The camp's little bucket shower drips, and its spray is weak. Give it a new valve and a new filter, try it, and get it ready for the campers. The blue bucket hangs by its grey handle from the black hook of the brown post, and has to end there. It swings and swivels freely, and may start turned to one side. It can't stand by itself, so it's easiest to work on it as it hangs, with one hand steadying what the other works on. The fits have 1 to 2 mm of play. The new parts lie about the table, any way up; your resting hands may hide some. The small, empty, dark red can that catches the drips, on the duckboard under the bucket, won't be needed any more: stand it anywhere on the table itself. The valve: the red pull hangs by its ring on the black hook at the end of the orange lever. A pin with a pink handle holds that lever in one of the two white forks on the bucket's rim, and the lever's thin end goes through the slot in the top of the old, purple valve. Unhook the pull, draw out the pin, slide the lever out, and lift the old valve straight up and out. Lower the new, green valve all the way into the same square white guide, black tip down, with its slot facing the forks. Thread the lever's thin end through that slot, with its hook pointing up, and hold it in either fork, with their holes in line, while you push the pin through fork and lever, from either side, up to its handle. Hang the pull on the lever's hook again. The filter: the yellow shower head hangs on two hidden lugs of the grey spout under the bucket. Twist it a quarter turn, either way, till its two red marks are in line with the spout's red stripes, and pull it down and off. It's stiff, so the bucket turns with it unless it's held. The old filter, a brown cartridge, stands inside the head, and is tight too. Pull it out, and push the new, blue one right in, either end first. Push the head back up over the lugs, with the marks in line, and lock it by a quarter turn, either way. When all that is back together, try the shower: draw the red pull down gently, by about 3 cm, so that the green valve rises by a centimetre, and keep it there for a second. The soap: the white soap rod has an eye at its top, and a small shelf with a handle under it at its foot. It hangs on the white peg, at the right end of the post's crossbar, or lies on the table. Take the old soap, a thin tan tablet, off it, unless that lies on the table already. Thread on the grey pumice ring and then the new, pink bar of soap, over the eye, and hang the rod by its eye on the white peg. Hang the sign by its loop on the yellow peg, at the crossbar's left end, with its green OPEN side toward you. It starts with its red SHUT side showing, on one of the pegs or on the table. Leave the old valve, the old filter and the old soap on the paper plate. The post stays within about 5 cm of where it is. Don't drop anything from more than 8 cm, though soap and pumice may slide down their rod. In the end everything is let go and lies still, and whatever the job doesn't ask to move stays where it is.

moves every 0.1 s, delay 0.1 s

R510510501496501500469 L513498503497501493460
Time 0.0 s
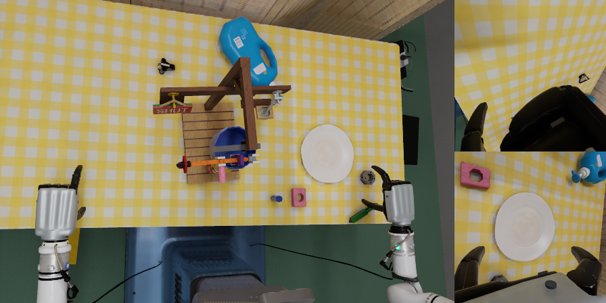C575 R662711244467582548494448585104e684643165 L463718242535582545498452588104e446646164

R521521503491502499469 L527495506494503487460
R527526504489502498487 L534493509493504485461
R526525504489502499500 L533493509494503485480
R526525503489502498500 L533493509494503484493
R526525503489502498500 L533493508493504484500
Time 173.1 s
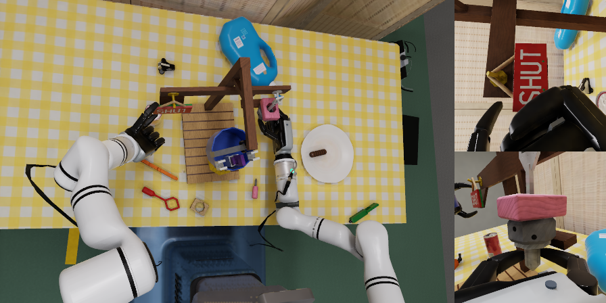C575 R582726294415492552551516585016e635678206 L506706289543508590502599490071e493614215

R498501499
R498501499
R498501499
R498501499
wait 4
R499500500500500500524 L500500500500500501460
R500500500500500500524 L500500500500500501460
R500500500500500500514 L501499500501500500461
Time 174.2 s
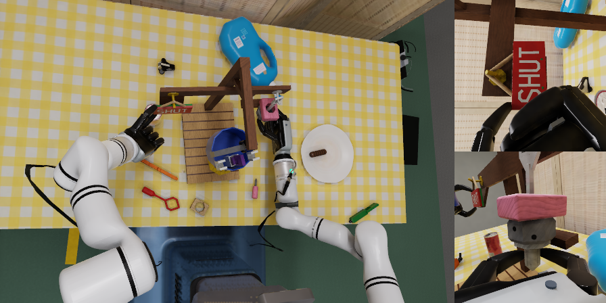C575 R581727294415492552550517585027e635678206 L506706289542509590502599489044e493614215

R501499500500501500505 L501500500500500500461
L501500500500500500461
hold
R502499501
R509499496 L501495496
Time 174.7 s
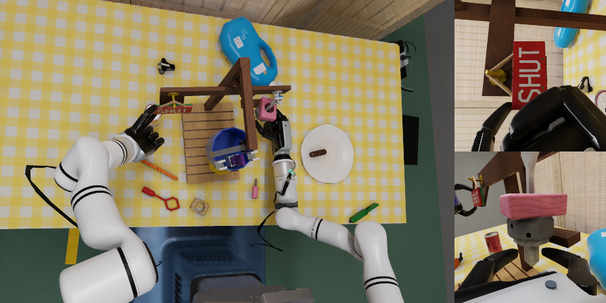C575 R581727294415493552550517585029e636678206 L506706289542509590502599490045e493613214

R515500492 L501489493
R520501488501500500500 L502488488
R519501486 L502489485
R515502480501496499500 L501494477
R510501475501493499500 L501497472500500499490
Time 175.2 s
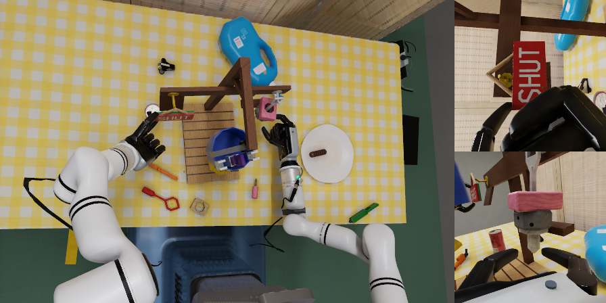C575 R588727287414492550548516586029e642678203 L506703281543509590501599490045e492608211

R506502475501493499500 L497506469497499495490
R503501477501494499500 L494512470495498491490
R501501478502494499500 L490517470494498490490
R501500478502494499500 L495516469494498489490
R501500477502493499500 L499516468493498488490
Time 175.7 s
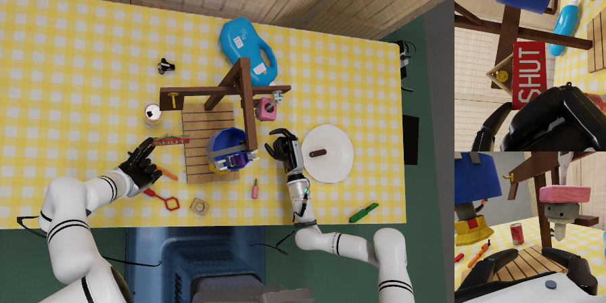C575 R589728276409492540538514591029e650677200 L504708267542510590513598483045e485607208

R501499479502493500500 L503515469494499488490
R500499479502494499500 L511511471495499488490
R499498478503494499500 L519509472495498487490
R499498479503494500500 L522507475496499487490
R500498480503494500500 L524505478497499488490
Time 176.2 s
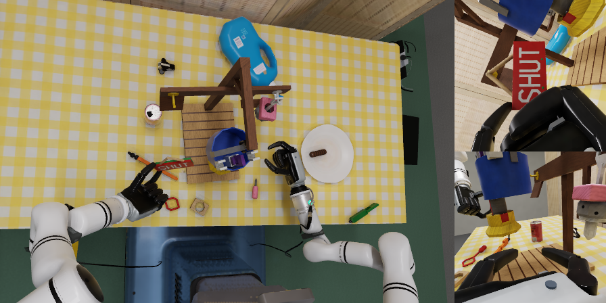C575 R588727265404491528527510596029e654676197 L509714252543509590533591475045e476615207

R500497479503494499500 L528503479497499488490
R499497479503494499500 L531503478497499487490
R498497479503494500500 L532503480498499487490
R498497479503494500500 L533502483498498488490
R499496480503494499500 L534501484499498488490
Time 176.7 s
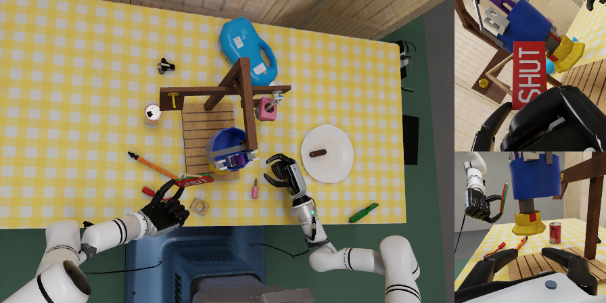C575 R586726254402490516516505599029e656676195 L523716242543503590552581473045e471623207

R499496480504494499500 L534502486500499488490
R499496479504494500500 L535504487500499488490
R499497479503494500500 L536504489501499489490
R499498487502497500500 L537506493503499490490
R501499496 L537507497504499490490
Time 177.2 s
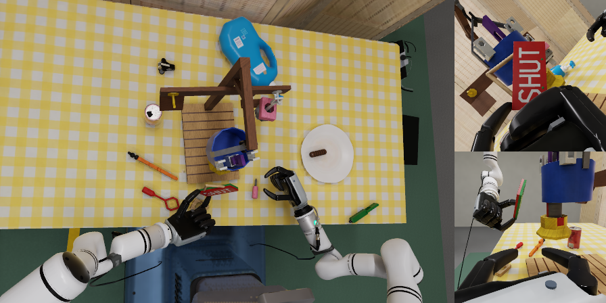C575 R585724244401489505505500600029e658676193 L541717236541492591567571476045e469637207

L537508499505499490490
L536509503507499492490
L535510508508499493490
L532509509508499493490
L522505505506499495490
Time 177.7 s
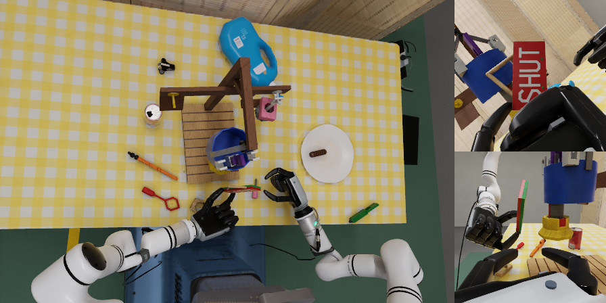C575 R585724243401489505505499600029e658677193 L558722239538475589576564486045e473657207

L518504505505500497490
L516504507505500497490
L516503506505500497490
L515502504504500497490
L512502503504500498490
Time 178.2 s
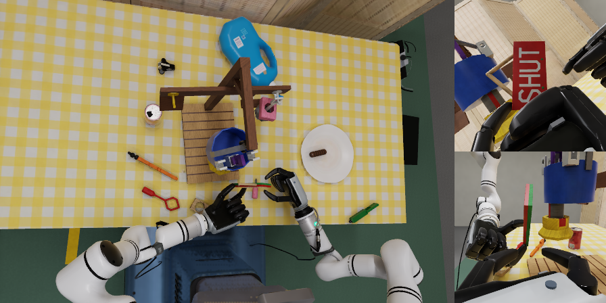C575 R585724243401489505505499600029e658677192 L567725242535465587579560492045e480668206

L510501503503500498490
L508500502503500498490
L508500502503500498490
L508500503
L508500503502500499490
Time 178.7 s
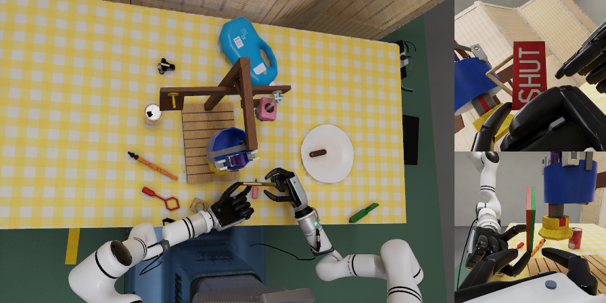C575 R585724243401489505505499600029e658677192 L571726243534460585581559495045e483672205

L505499502
L502499501
L501498501
hold
hold
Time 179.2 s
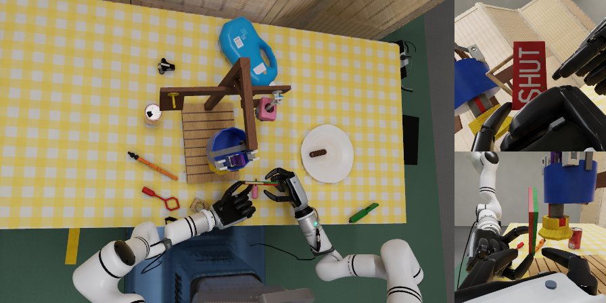C575 R585724243401489505505499600029e658677193 L572726244534459585581559496045e485673205

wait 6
R494499501500499500496
R488498502
R485497502
R490498501
R492498501500500500500
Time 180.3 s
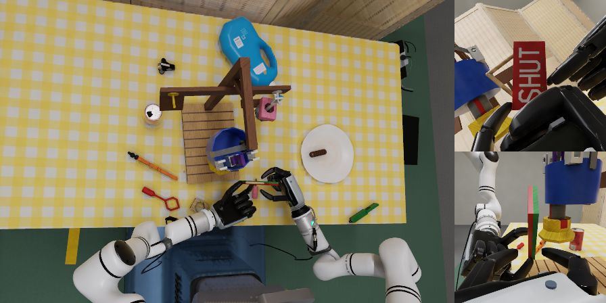C575 R582724244401490504504499600029e657677194 L572726244534459584581558496045e485673205

R492498501
R490497501
R491498501
R491498501
R492498501
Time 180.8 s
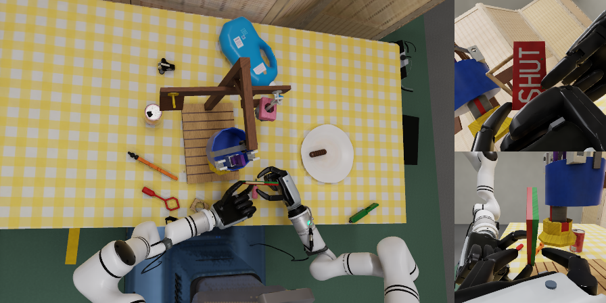C575 R578723244401491504505498600029e656678194 L572726244534459584581558496045e485673205

R494498500
R496499500
R498499500
hold
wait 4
R499500500500500499472
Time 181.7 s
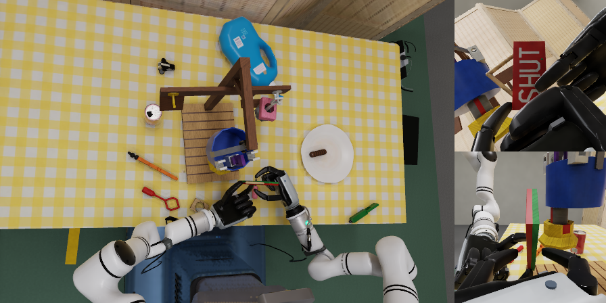C575 R577723244401490504504498600029e655678195 L572726244534459584581558496045e485673205

R499500500500500499472
R500500500500500500495
R500500500500500500495
R500500500500500500495
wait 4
L500501500500500500525
L500501500500500500525
